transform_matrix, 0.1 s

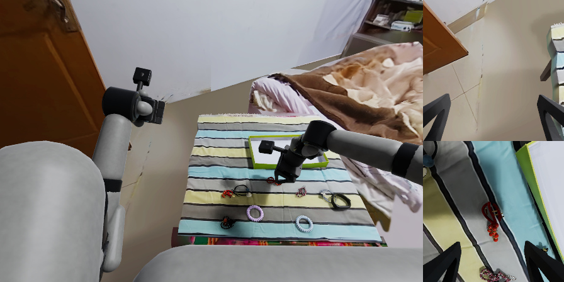R 481 -181 64, 7 16 -98, 90 -43 -1, 63. L 596 274 244, 75 12 -65, -2 -98 -21, 89. Base. Camera 66 59 659, 69 0 -72, 1 -100 1
right matrix: 0.423 0.903 0.068 0.481 0.889 -0.429 0.159 -0.181 0.173 -0.007 -0.985 0.064; gripper: 0.063
left matrix: 0.658 -0.021 0.752 0.596 -0.172 -0.977 0.123 0.274 0.733 -0.211 -0.647 0.244; gripper: 0.089
base: 0.000 0.000 0.000

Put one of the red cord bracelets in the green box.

right matrix: 0.417 0.906 0.070 0.480 0.891 -0.423 0.165 -0.178 0.180 -0.006 -0.984 0.057; gripper: 0.055
left matrix: 0.659 -0.022 0.752 0.596 -0.173 -0.977 0.123 0.274 0.732 -0.211 -0.647 0.243
